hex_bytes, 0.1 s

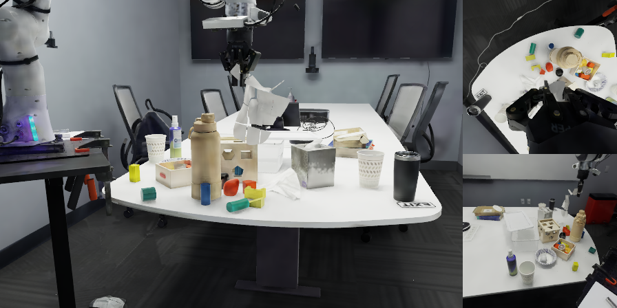R 21 49 1260, -3 100 0, -80 -2 60, 25. Camera 403, 0 20 98, 100 1 0

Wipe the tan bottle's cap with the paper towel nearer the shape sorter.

89F81C7EA8117FD898FFF
